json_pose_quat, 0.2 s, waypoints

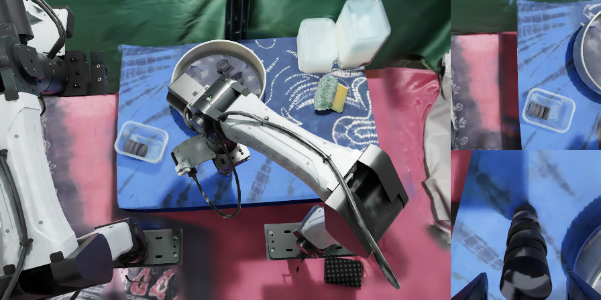R 179 -11 126, -1 -2 -100, 91 42 -2, 54. L 277 239 306, 46 -1 -89, -2 -100 1, 98. Camera -46 -12 869, 30 0 -95, -5 -100 -1
{"right": {"position": [0.179, -0.011, 0.126], "rotation": [0.001, 0.537, 0.844, -0.009], "gripper": 0.054}, "left": {"position": [0.277, 0.239, 0.306], "rotation": [0.005, 0.971, -0.007, 0.237], "gripper": 0.098}}

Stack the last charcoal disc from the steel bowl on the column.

{"right": {"position": [0.182, -0.008, 0.151], "rotation": [-0.002, 0.537, 0.844, 0.003], "gripper": 0.056}, "left": {"rotation": [0.005, 0.971, -0.007, 0.238]}}
